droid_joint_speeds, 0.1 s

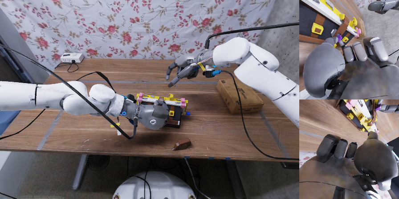R joints -31 -44 -29 -116 -15 -26 50, 543 -60 193, -21 49 -85, -97 -3 22, 52, tips -46 -130 238, -45 -195 239, -13 -138 139, 5 -143 129, 24 -149 124. L joints -15 60 108 -120 118 -8 17, 446 -14 96, 81 -28 -51, -31 -95 2, 4, tips -49 160 219, -50 172 220, -25 148 130, -6 153 123, 13 163 111. Camera 39 18 617, 69 2 -73, 1 -100 -1

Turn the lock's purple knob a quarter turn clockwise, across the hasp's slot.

[0.00, 0.00, 0.00, 0.00, 0.00, 0.00, 0.00, 0.42, 0.000, 0.000, 0.000, 0.000, 0.000, 0.000, 0.000, 0.000, 0.000, 0.000, 0.000, 0.000, 0.000, 0.000, 0.000, -0.35, -0.28, 0.01, -0.06, 0.06, -0.70, 0.04, 1.00, 0.000, 0.000, 0.000, 0.000, 0.000, 0.000, 0.000, 0.000, 0.000, 0.000, 0.000, 0.000, 0.000, 0.000, 0.000]
